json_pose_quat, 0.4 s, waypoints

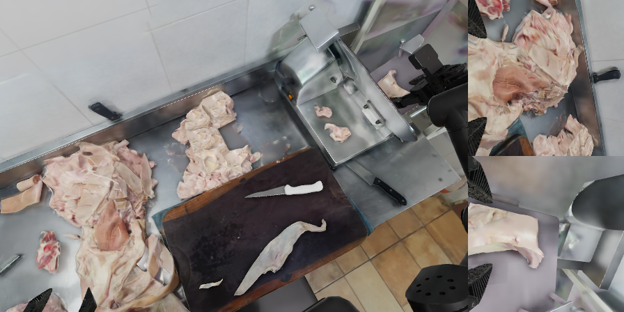R 475 -693 205, 49 -20 -85, 17 -93 32, 78. L 376 424 179, 75 -35 -57, -42 -91 2, 95. Camera 227 33 964, 34 -16 -93, -43 -90 0
{"right": {"position": [0.475, -0.693, 0.205], "rotation": [0.135, 0.953, 0.124, 0.239], "gripper": 0.078}, "left": {"position": [0.376, 0.424, 0.179], "rotation": [0.106, 0.866, -0.184, 0.453], "gripper": 0.095}}

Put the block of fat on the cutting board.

{"right": {"position": [0.479, -0.692, 0.197], "rotation": [0.139, 0.954, 0.127, 0.233]}}
